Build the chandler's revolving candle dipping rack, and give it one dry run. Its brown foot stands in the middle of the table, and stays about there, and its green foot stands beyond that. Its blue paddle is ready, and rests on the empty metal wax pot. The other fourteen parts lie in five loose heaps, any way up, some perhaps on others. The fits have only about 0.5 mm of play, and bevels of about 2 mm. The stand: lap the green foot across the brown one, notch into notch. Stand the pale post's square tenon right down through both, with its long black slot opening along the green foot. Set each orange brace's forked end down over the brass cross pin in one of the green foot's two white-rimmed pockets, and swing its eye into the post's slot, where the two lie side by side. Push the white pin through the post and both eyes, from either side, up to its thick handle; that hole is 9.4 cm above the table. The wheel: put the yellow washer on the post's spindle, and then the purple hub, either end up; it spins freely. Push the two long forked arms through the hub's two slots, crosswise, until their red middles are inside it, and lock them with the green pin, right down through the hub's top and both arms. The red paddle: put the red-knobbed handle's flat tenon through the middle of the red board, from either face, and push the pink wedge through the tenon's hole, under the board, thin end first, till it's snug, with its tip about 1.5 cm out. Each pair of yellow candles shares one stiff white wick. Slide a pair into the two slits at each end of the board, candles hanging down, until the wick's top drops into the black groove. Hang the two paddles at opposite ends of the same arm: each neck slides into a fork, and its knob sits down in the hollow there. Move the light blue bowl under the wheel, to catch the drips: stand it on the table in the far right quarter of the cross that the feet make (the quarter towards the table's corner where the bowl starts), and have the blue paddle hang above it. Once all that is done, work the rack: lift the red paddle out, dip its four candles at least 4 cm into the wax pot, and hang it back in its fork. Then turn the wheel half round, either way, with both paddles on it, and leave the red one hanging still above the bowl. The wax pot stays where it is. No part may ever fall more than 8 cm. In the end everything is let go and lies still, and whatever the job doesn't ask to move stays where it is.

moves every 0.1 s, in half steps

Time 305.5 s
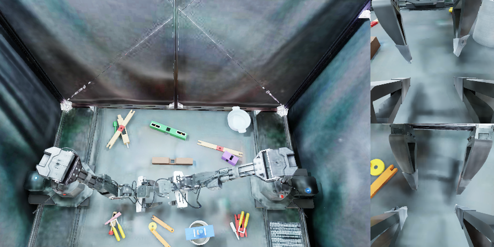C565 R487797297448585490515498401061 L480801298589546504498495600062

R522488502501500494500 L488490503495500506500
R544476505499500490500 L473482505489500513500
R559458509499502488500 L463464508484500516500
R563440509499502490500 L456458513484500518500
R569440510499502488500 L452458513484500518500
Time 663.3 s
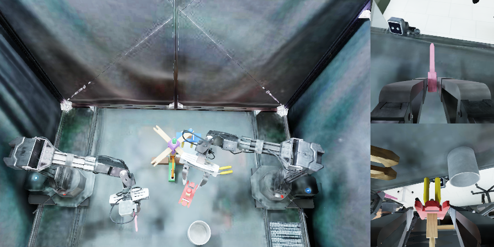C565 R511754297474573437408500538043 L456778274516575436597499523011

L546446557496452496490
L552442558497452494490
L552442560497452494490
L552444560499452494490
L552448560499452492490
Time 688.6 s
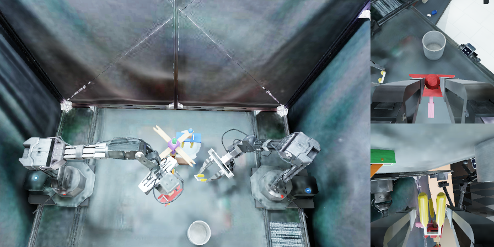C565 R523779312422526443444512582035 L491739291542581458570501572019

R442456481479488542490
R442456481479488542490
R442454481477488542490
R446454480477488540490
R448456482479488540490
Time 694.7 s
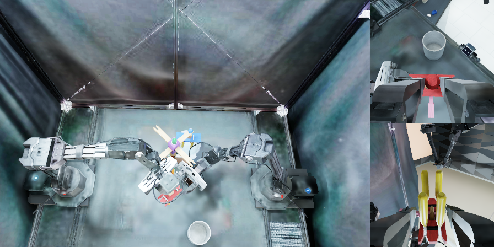C565 R495767295432476431428502570035 L491739291542581458570501572019

R500512498
R500510498
R500510498
R502510500
R502510500
R500510500
R500510500
R500510498
R500510500
R500506498
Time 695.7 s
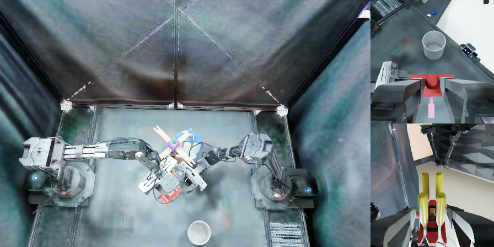C565 R495768295432476431429502570035 L491739291542581458570501572019

R502504500
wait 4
R502502500502500500518
R500502500502500500518
R502502500500500500515
hold
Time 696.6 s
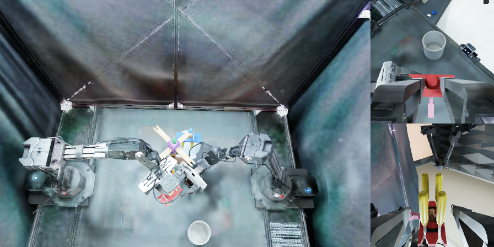C565 R495768295432477431429502570051 L491739291542581458570501572019

hold
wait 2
R509502507
R518506518
R534508534502500500500
R547508544504500498500
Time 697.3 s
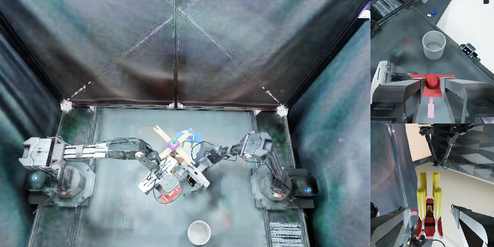C565 R500770298432477430428502569051 L491739291542581458570501572019

R564500535512496497500 L487506511
R576488523520494498500 L473510521500500502490
R567478512522494502500 L469510527500502504490
R566480507524492501500 L456514537
R570480504528490497500 L445522544499502506490
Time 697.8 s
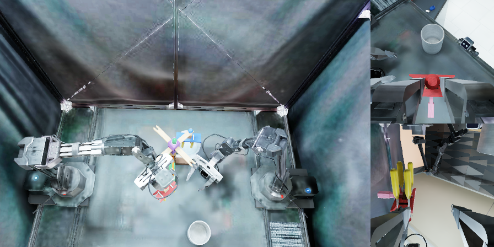C565 R515768301436489424424494565051 L485742296540581458571502571019

R570478504528492497500 L438524547497502508490
R568480504528492497500 L436526551495500508490
R566482501530490497500 L436528549495500508490
R564484503530490497500 L434530549495498508490
R570482506535490496500 L440530552493498507490
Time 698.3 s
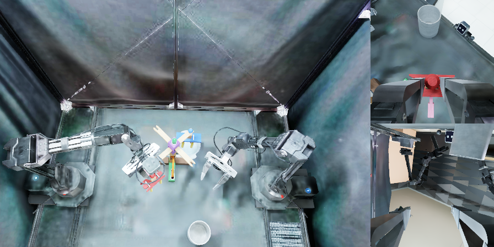C565 R530764301443507418419482556051 L472747307537582456570507571019

R578482507539488494500 L447530557493496507490
R554486506529492495500 L468524539493496505490
R550488506531492495500 L489516529
R560486505535490494500 L504512523
R568480508541488495500 L504512515
